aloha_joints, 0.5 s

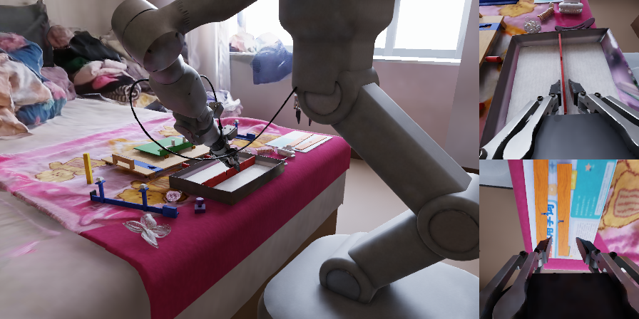R joints -128 -58 13 96 49 13 -8, 321 -453 77, 1 0 -100, 99 12 1, 50. L joints 28 -33 56 -101 -26 10 23, 278 57 27, 6 -65 -76, -99 -10 1, 15. Camera -461 948 466, 59 -73 -33, -78 -63 0
[0.496, -0.579, 0.971, -1.771, -0.447, 0.169, 0.408, 0.15, -2.232, -1.012, 0.221, 1.679, 0.856, 0.234, -0.139, 0.49]

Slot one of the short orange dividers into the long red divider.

[0.460, -0.511, 0.943, -1.888, -0.484, 0.234, 0.429, 0.16, -2.232, -1.012, 0.221, 1.679, 0.856, 0.234, -0.139, 0.50]
